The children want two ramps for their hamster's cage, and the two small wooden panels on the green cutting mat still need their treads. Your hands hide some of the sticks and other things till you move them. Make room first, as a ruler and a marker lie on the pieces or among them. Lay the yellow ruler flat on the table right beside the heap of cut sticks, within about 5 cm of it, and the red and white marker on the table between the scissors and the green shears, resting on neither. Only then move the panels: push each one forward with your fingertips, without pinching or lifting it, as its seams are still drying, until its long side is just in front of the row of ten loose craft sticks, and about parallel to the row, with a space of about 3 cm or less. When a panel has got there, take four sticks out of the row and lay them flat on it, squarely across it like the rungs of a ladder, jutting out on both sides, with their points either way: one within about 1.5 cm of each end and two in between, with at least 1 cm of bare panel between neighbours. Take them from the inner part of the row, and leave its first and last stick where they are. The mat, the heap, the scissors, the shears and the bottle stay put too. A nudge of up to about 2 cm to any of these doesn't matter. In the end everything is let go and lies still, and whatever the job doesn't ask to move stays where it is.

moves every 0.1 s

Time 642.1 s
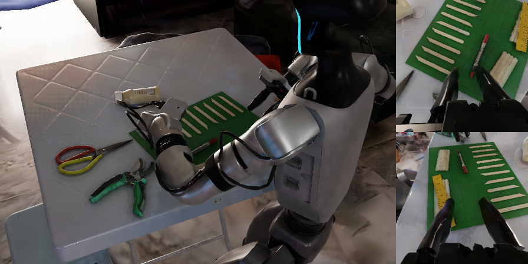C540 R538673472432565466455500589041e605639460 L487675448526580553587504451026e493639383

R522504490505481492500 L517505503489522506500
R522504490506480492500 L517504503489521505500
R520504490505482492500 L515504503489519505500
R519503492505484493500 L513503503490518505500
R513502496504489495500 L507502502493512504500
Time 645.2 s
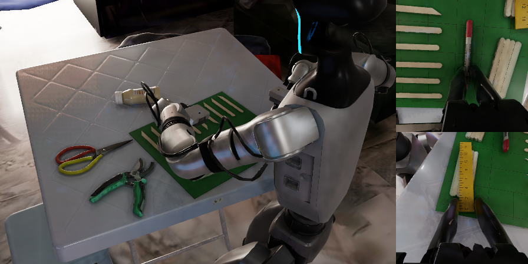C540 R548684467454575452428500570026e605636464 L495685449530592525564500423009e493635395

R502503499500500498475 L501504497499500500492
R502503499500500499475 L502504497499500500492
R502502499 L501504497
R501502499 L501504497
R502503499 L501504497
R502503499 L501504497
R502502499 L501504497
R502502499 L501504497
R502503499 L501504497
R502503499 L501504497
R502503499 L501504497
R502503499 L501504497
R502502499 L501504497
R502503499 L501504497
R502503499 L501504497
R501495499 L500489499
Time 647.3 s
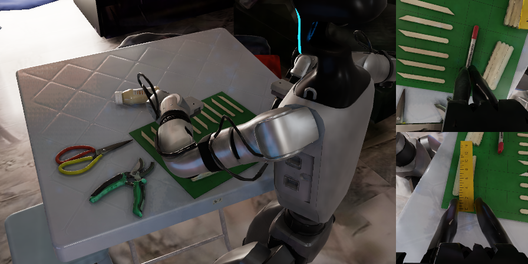C540 R550679468455576454431502572026e607632464 L491678448525593528577498436000e491633394

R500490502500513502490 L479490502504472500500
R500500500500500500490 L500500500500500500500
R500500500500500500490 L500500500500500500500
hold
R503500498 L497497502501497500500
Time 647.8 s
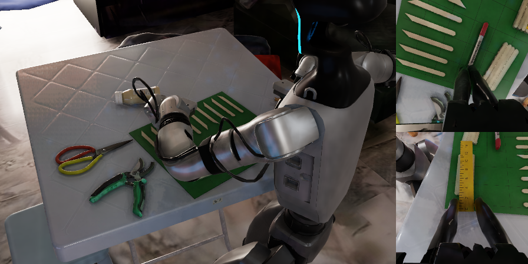C540 R551679467453576456436505577026e609631463 L489679447522593530583498445000e491633393

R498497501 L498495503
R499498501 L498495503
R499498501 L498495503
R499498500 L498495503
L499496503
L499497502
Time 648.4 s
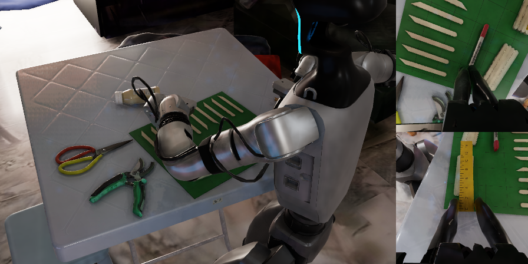C540 R551679468452576456436503577026e609631463 L488678448522593531584498445000e491633393

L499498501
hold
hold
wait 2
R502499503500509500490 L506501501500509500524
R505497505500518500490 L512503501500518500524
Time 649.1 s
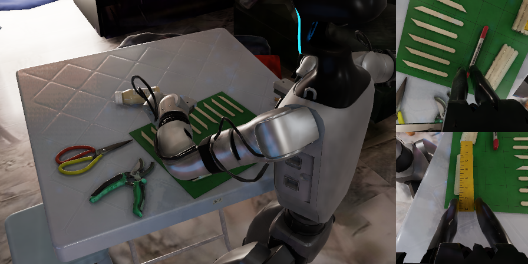C540 R551679468451576458437503578026e609630462 L488677448522592531583499444006e491633393

R506494507500524501490 L515505501500526501517
R502491508500526502490 L517508500499528501500
R502491509501526502490 L514514499499521501500
R503492509501526502490 L510520498499514501500
R504492509501526502490 L505521498499507500500
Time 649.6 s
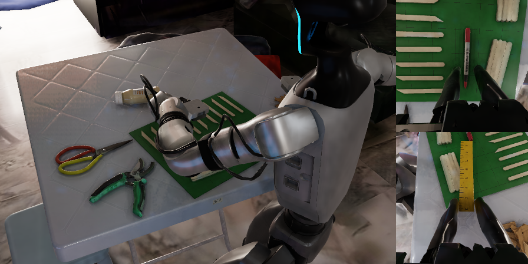C540 R555677471439577481473502596026e617628452 L494681449531592523560500420023e491633395

R504493509500526501490 L502520498499504500500
R506493508500526501490 L500514498
R507494507499526501490 L501508497
R508495506499526501490 L502505498499500500477
R508495506499526500490 L502504498499500500477
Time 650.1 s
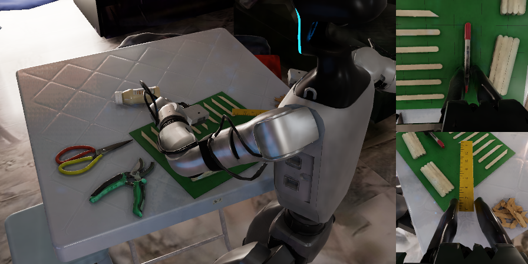C540 R557674475435576507512501599026e620629443 L494684449532592523559500419010e492634396

R506498502499517499490 L502504498499500500489e498496500
R503500499499508499490 L502504498498500500492e498496500
R502502498 L502504497498500500492
R501502497 L501503497499500499492
R501502497 L502503497
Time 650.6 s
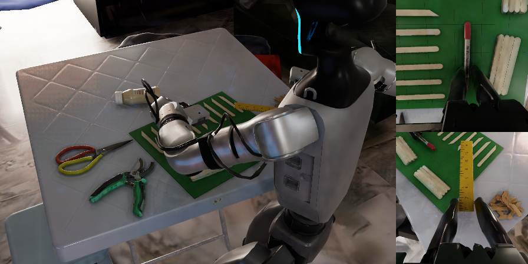C540 R558673476437576515522500597026e620631441 L494684449531592523559500419009e492633396

R501502497 L501503498
R501501497 L501503498
R500501498 L501503498
L501503498
L501503498
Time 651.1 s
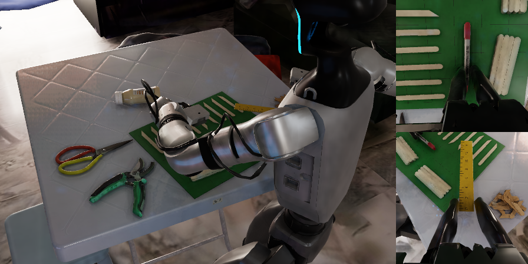C540 R559674475437576514523501597026e620631440 L494684449531592523558500419009e492633396

L501503498
L501503497
L501503498
R501502502500509500490 L501491499
R502504505499518500490 L500480500
R502506505499524500490 L496477501499494500492
R502506505499525499490 L491477505502488500492
R503507504499525499490 L486483504503480499492
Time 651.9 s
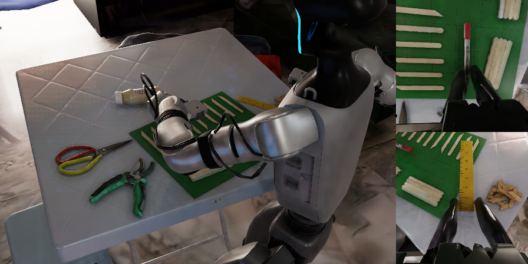C540 R559675477443576532551502586026e616639435 L493680448530593523566498425009e491631395

R504507503499524498490e485522488 L483486504504475499492
R505507503499524498490e484520489 L482490503503472499492
R503506502499524499490 L481490502503472500492
R502513502498519499490 L480490502503472500492
R502520503498513498490 L479491501503472500492
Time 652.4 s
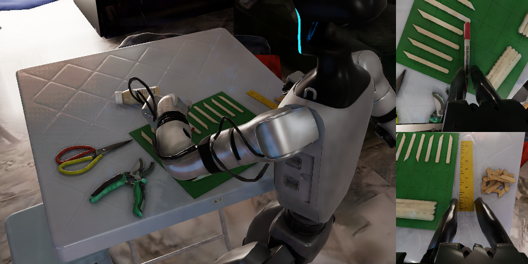C540 R559678479456576548576504565026e608648430 L486678448520592533588498453009e490632392

R502520502499506497490e501499499 L479491502504472500492
R501514502500503498490e505496501 L480491502504472500492
R499510500 L480490502504472500492
R498509499 L480491501503472500492
R499506500 L480491500503472500492
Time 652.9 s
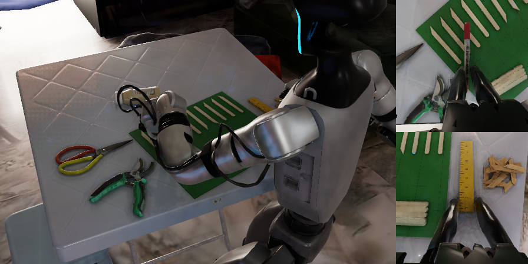C540 R560685479461578548580503560026e609648429 L478677448504591541600497497009e492636392

R500503500 L480492500503473500492
L479492499503473500492
L478492498502472501492
R499500500500499499515e504497506 L478494496501471501492
R499500500500499499515e505496506 L479495495501471501492
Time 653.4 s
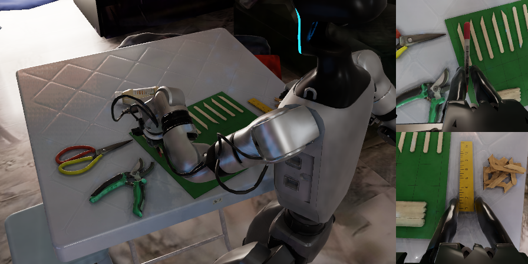C540 R560685480461578549579502561032e609647430 L471676447488590542593495537009e496640397

R499500499499500500512 L479495495501471501492
R499501497 L484494497503472499492e498497501
R500489499500499500500 L493492502506475497492
R500477500501497500500 L489490504508474498492
R498468500502495501500 L486493500507473499492
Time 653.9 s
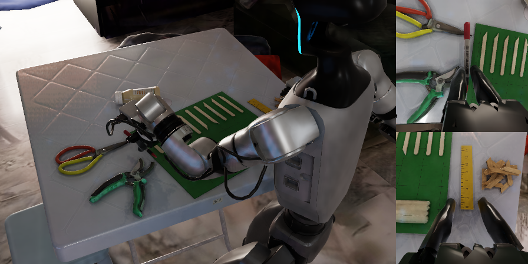C540 R560683479461579548579502561039e610646431 L465676446474590536572493569009e499641400

R498466499502495501500e510489517 L484494497506473500492
R499477499501496501500e511488514 L483495496506473501492
R498489498 L481494496505472502492
R498497500 L481494496505472502492e508504505
R499498501 L483494497505472502492e507503504
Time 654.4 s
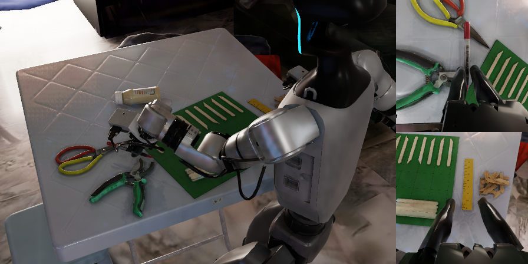C540 R560674479457577547576502565039e613644435 L459678442462589527534486593009e506644405

L485492501507474502492
Re505494503 L488494502507474501492
Re505494502 L487494500506474501492
L486495498505473502492
L486494498505473502492
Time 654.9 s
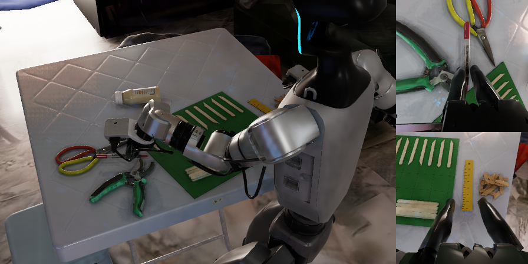C540 R559674480457577548576502565039e614643436 L456679441456588517493478597009e509645408

L485492499505473503492
L485491500505473503492
L486492500505473502492
L487492500505476502492
Re505494501 L488492500504478502492
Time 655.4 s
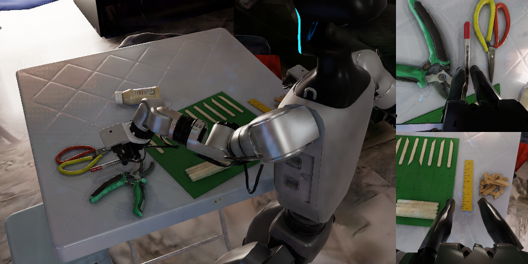C540 R559674480457577547576502565039e614642436 L452681439455589504455473585009e510643412

Re505493501 L490491501503484503492
L492490503501490504492
L494489504500496504492
L494488506500500505492
L494487506500501505492
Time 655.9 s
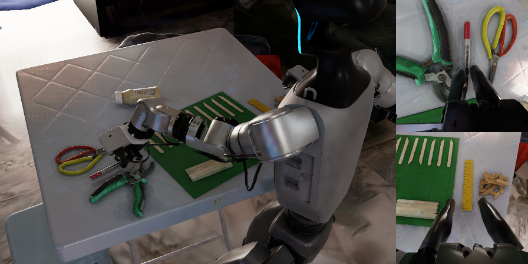C540 R559674480457577547576502565039e615641437 L451682437456590499444473578009e510641413

L494487507500502505492
L494487507500502505492
L495489505500502504492
L497492503500501503492
L498495502
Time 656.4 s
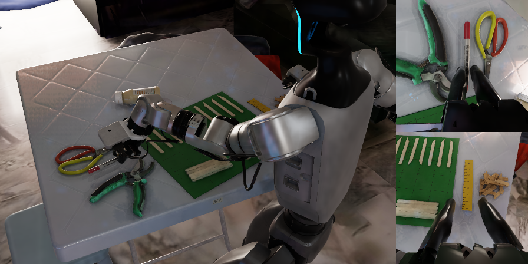C540 R559674480457577547576502565039e615641437 L449679439452588500446471579009e510641413

L499497501
hold
hold
hold
L498506503501498500492
L496511506502497501492
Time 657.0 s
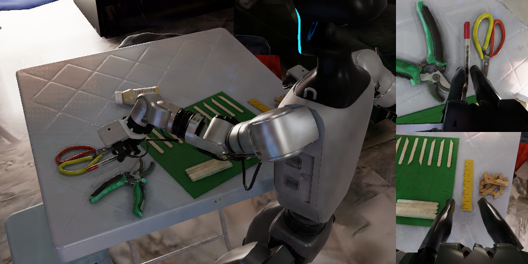C540 R559674480457577547576502565039e615641437 L449679440451587500446469578009e509640413

L497516505
L499518501
L499515499
L499512499
L500507499
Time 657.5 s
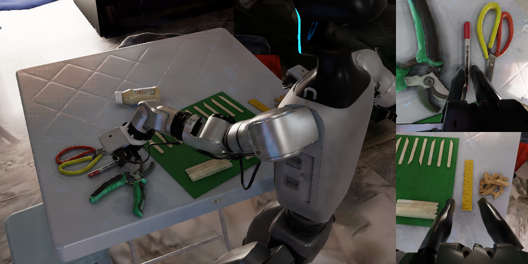C540 R560674480457577547576502565039e615641437 L448684441451587500445468577009e508639413

L500504499
L500503499
L501503499
L501503498499500499514
L501503498499500499511
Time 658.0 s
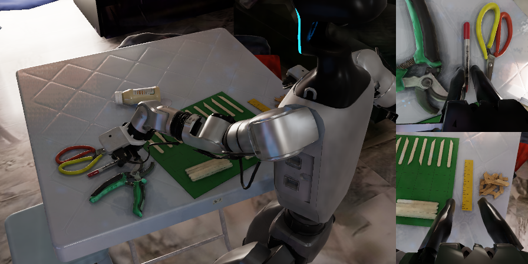C540 R560674480457577547576502565039e615641437 L448684442450587501445468577014e508639413

L501503498500500499508
L502504497
L502503498
L502503498
L502503499
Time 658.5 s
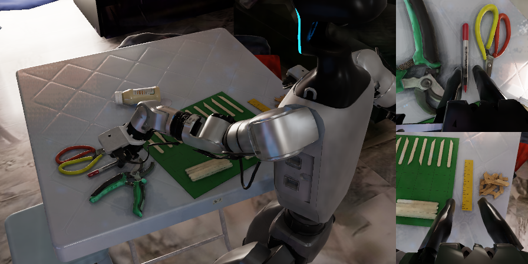C540 R560674480457577547576502565039e615641437 L447684441450586501445467577018e508639413

L502503499
L502494499
L503486498499502499500
L501479499
L498473503501503502500
L496476505502503503500
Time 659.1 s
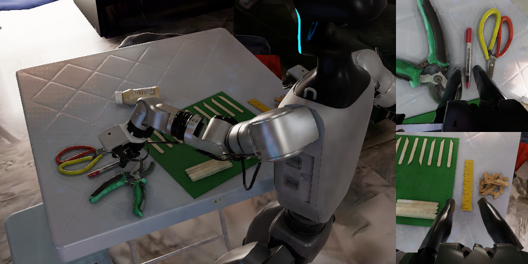C540 R560674480457577547576502565039e615641437 L449681439453588498444472578018e509640413

L496480507502503503500
L496486506502502503500
L496489506502501503500
L495488507503501503500
L496490507502501503500
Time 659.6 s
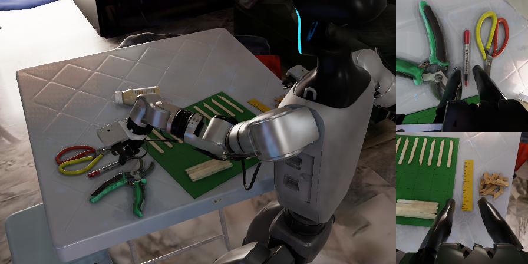C540 R560674480457577547576502565039e615641437 L449679439453589499446472579018e509640413

L496490507502501503500
L496492505502501503500
L497494503
L498497502
L499498501
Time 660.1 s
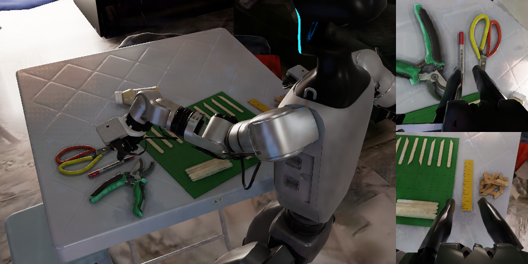C540 R560674480457577547576502565039e615641437 L448677440451587501447469579018e509640414

hold
hold
hold
L503499499497509501481
L507499499495518501481
L510498498493525502492
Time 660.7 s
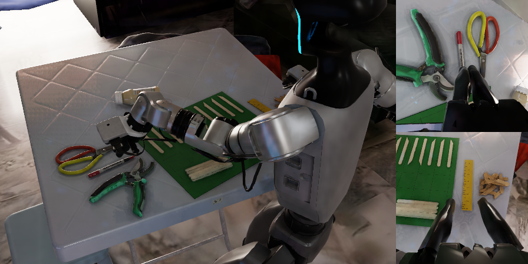C540 R560674480457577547576502565039e615641437 L450676440451587505458471586000e509641412

L511497499493527502500
L512496499493527502500
L512497500493527502500
L513498500493527502500
L513499500493527502500
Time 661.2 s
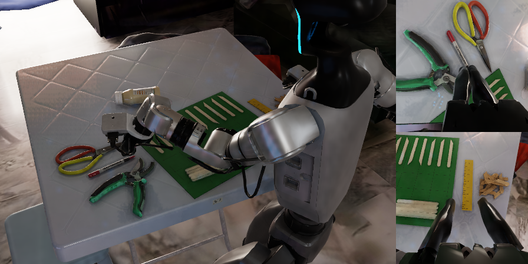C540 R560674480457577547576502565039e615641437 L453674440451586514492479598000e509645408

Re504494501 L513499500493527501500
Re504493502 L513500499493527501500
R492501493500494501461 L514501498493527501500
R483501485500487501461 L516502498493527501500
R479500480501481500474 L516502498493527501500
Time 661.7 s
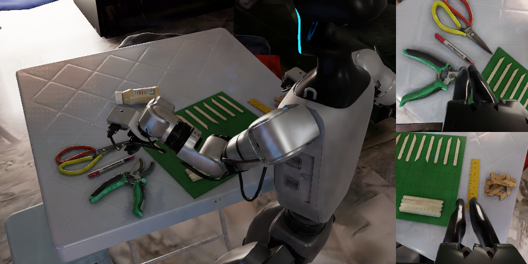C540 R557674477454577544572504569006e616639438 L458673439455586523532491594000e506645404

R478500479502479499494 L516502497493527500500
R478500479501479500500 L517502496493527500500
R478501478501479500500e498494521 L519503498494527499500
R477500477501478500500e497494523 L525505501497528498500
R475499476501478501500 L526505498500527498500
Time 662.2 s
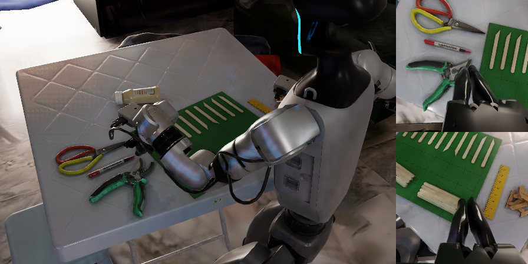C540 R547675468443578527546503589000e614638446 L465673437464588531570503572000e498644392

R475499476501479502500 L529505496503527498500
R478500475501479501500 L530503496505527499500
R480501474501478500500 L530503494506526500500
R480501473501478500500e485498525 L529502493507525501500e495487456
R478502469501478500500e479503525 L529501493508525500500e495482456
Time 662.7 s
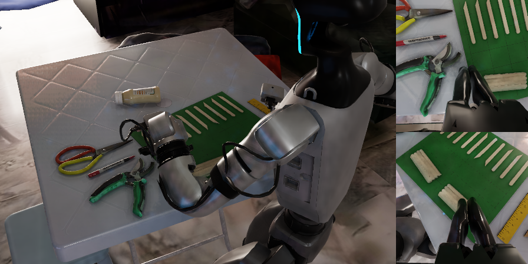C540 R537675458436576509516502599000e608640455 L478676433483587546593499537000e496641376

R476504465500479500500 L530501495508525500500
R474506460499480499500 L531502496509526500500
R477510458500480497500 L528500495509525501500
R479511456500479497500 L526499495509525502500
R481512456500479496500e458512509 L526499496509525502500
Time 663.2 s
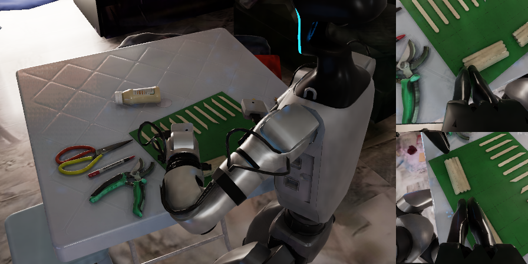C540 R524676442434574489485502599000e592648462 L493679428506583555600495497000e496633362

R481511459501479497500e457507509 L525499495509525502500
R480511460501479497500 L524500494509525503500
R487513468499485498500 L517503496508519503500
R493516482501491498500 L510506498507513503500
R497513495502497499500 L502505500505506502500
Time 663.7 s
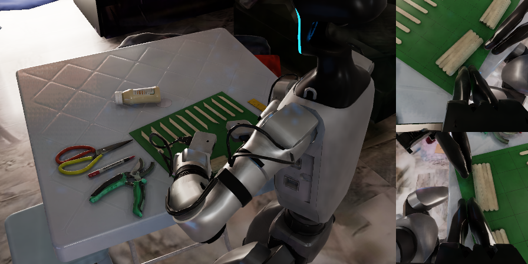C540 R518681429441577474463503593000e578651463 L504682425524578557594496466000e497631357

R495506497 L496503500503503503500
R496501499 L494500502502500502500
R496499500e498496505 L493498502502499502500
R497498501e498495506 L492497503502498502500
R498498501 L491497502502497502500
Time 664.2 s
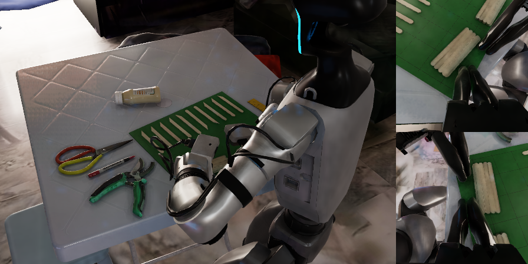C540 R517682429441577475463502593000e577650464 L506683425526578557593496462000e498631357

R499498499 L490497502502497502500
R498498500 L491496503502497502500
R498498500 L494497502
R499499500 L498499501
hold
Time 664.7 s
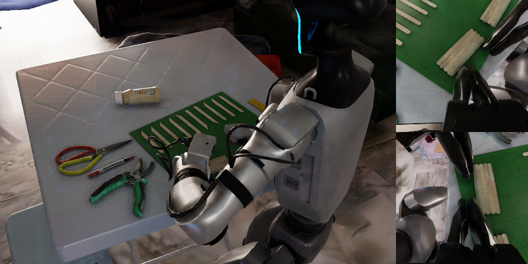C540 R517682429441576475463501593000e577650464 L503682425524577559593499465000e498631357

hold
hold
hold
Le492487503
Le485475507
L504501498e481467511
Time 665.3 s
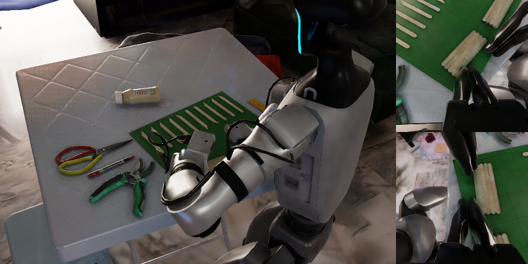C540 R517682429441576475463501593000e577650464 L502681426522577559593502463000e495627358

L506505496499499497500
L502505494498499498500
L497502497
L492497501
L494497502
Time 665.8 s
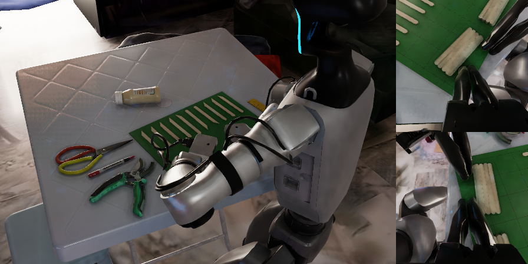C540 R517682429441576475463501593000e577650464 L504682425524578558593499463000e493623360

L496498501
L498499500
hold
hold
hold
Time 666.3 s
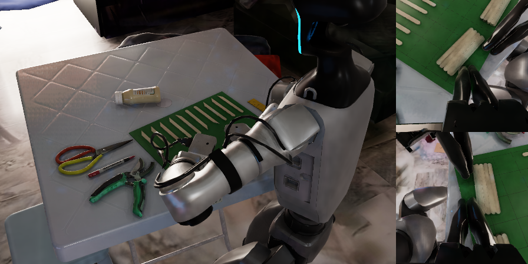C540 R517682429441576475463501593000e577650464 L503682425523578558593499464000e492622360

hold
R498504502 L499504502
R497509503 L499509505
R497509504 L498509504
R498505503 L498505501
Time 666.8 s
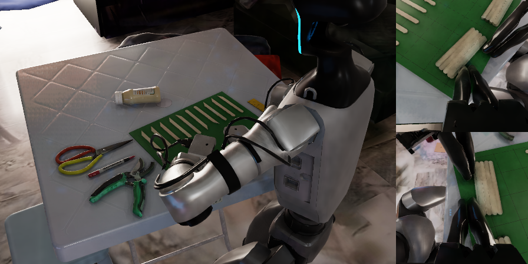C540 R516684429441576474462502593000e577649465 L503684426524577559593498464000e492624362

R499502502 L498502499
R499501501
R496501509 L497501507
R492501517 L495501514
R489501523 L491501517
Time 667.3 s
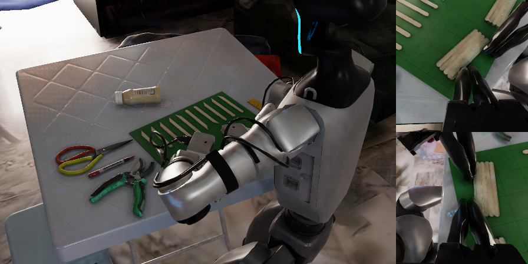C540 R515684431441576473461503592000e577648467 L502684430524577559593499463000e491625364

R488501525 L489501516
R487501525 L488501516
R487502526 L487501516
R486501526 L486501517
R486501527 L486501517
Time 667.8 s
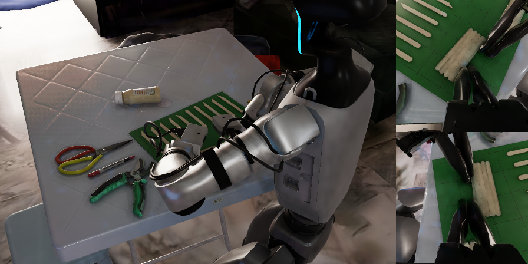C540 R510684440441576472461503592000e575643471 L499684437524577559593499463000e490628370

R486501527 L486501517
R486502528 L485501516
R489500522 L487500512
R492499517 L489499509
R496499511 L492499504
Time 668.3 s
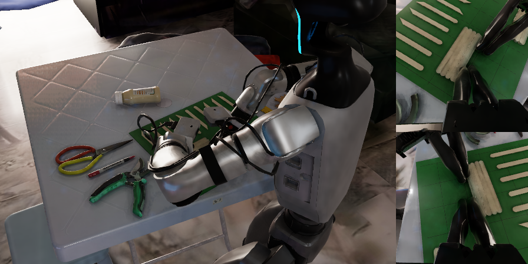C540 R505684447441576473462503592000e573641473 L495684443525577558593498463000e489629376

R498499508 L494499503
R502491503 L498491499
R505483498 L500483496
R523482500 L522482499
R541487504 L543485505
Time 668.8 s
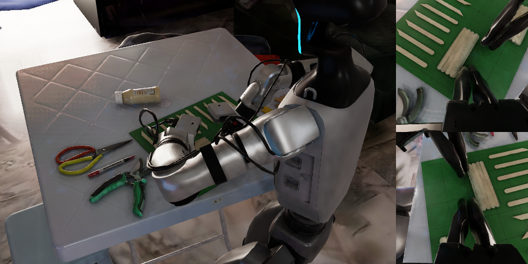C540 R511681448442578475463502593000e577638474 L497681442522579558593500464000e488627375

R552491509 L556490507
R548487504499500504500 L557492505
R547489501498499504500 L557494504
R546490502499499505500 L558496503
R544493501501499506500 L557500503
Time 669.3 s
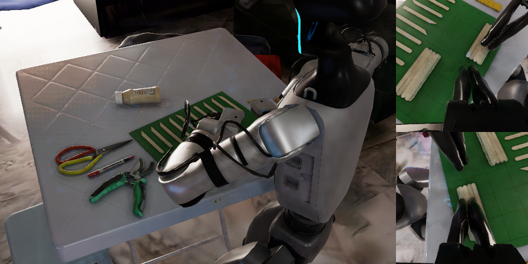C540 R535680450444579475465505594000e600625472 L520679444523578559593499464000e490634379

R544495500501498506500 L556503503
R528499499501498507500 L541508501
R515503502501498506500 L526513498
R505505502501500504500 L511512497
R508507502 L508508499
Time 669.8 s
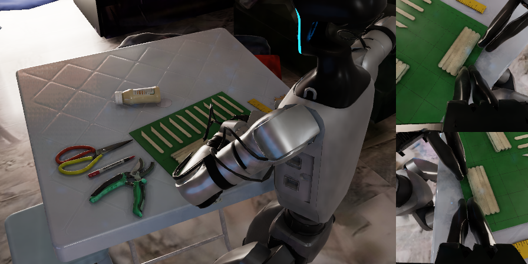C540 R548681450439575474464502593000e606612470 L536682444523578558593499464000e497643386

R506505501 L505503500
R504504501 L504501500
R504503501 L504500500
R504503501 L504499500
R504503501 L504499500
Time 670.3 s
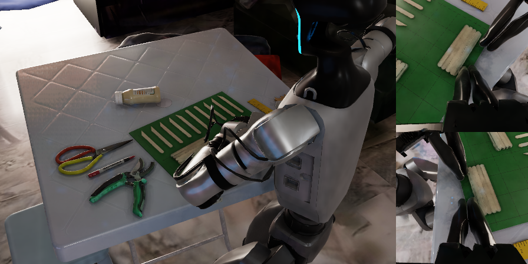C540 R548682450439575475464502593000e606613469 L536683444522579558593500464000e497644386

R503503501 L504499500
R503502501 L503500500
R502501501 L502500500
hold
hold
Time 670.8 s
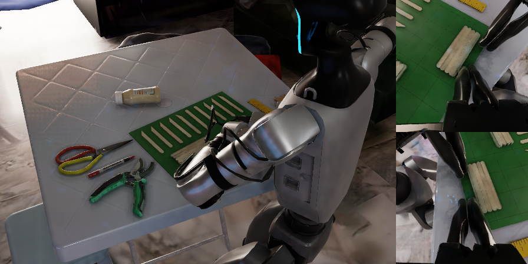C540 R549682450440576475464502593000e606613469 L537683444523578558593500464000e498644387

hold
R498504501 L500504502
R497508503 L499508505
R498508504 L498507505
R501505503 L497504503
R501502501 L499501501
